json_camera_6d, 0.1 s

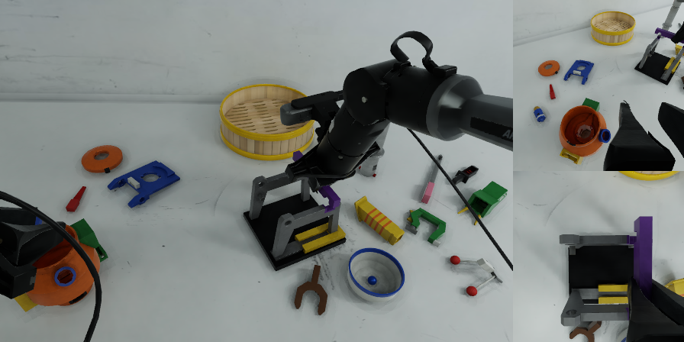R 98 16 585, -17 47 86, 91 -27 32, 12. L -220 56 371, 34 -10 93, 90 32 -30, 36. Camera 515, 1 -74 -67
{"right": {"position": [0.098, 0.016, 0.585], "rotation": [-0.390, -0.837, 0.384, 0.905, -0.274, 0.324], "gripper": 0.012}, "left": {"position": [-0.220, 0.056, 0.371], "rotation": [0.268, -0.943, -0.199, 0.901, 0.318, -0.295], "gripper": 0.036}}

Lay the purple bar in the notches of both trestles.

{"right": {"position": [0.098, 0.021, 0.589], "rotation": [-0.398, -0.828, 0.394, 0.904, -0.283, 0.320], "gripper": 0.000}, "left": {"position": [-0.220, 0.056, 0.371], "rotation": [0.268, -0.943, -0.199, 0.900, 0.319, -0.297], "gripper": 0.036}}
